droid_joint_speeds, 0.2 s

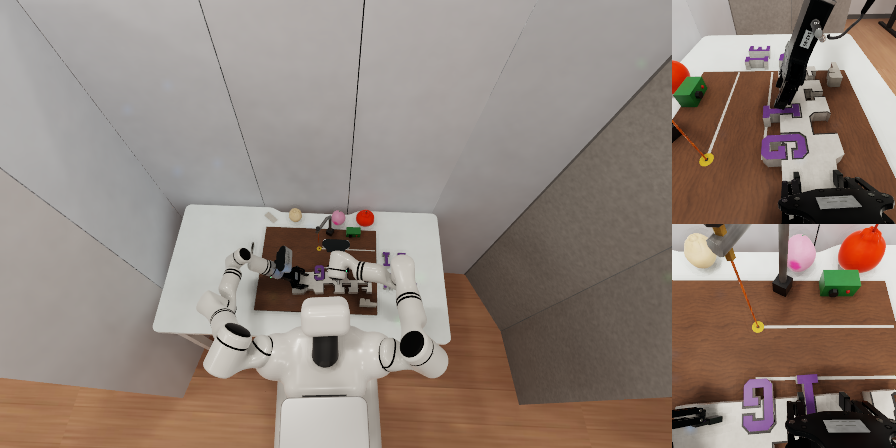R joints 74 109 -148 -70 47 73 84, 389 -32 79, 33 -2 -95, -3 -100 1, 47. L joints -33 -104 97 43 -83 -72 99, 346 106 57, 3 -66 -75, -100 -4 -1, 44. Camera -140 -18 1452, 48 0 -88, 3 -100 1

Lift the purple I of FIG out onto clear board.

[0.02, 0.13, -0.04, 0.56, 0.09, -0.46, -0.55, 0.23, 0.00, 0.00, 0.00, -0.02, 0.00, 0.00, 0.01, 0.29]
